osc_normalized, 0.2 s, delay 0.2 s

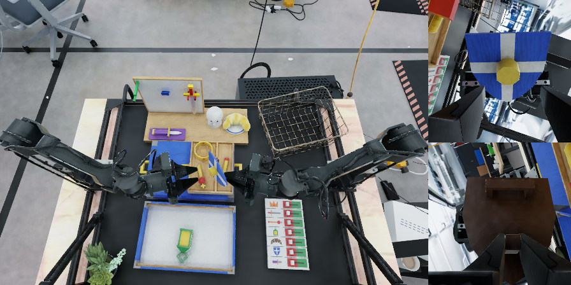R -43 -24 216, 25 97 -9, -35 0 -94, 12. L -39 77 217, 23 -97 -9, 34 0 94, 47. Camera -248 13 910, 42 0 -91, 0 -100 0

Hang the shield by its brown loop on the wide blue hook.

[0.000, 0.000, 0.000, 0.000, 0.000, 0.000, 1.00, 0.030, -0.107, -0.011, 0.000, 0.000, 0.000, -0.18]
